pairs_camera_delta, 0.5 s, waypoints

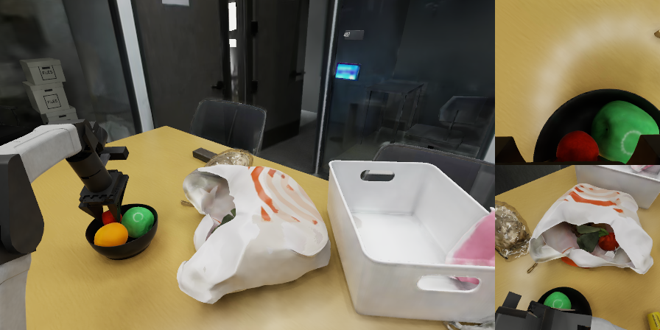R -354 139 686, 4 69 72, 100 -3 -2, 38. Camera 510, -2 -89 -46

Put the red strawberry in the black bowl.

position x=-4 y=+15 z=+14 rotation rx=+1.1 ry=-2.3 rz=-0.1 grip=-5
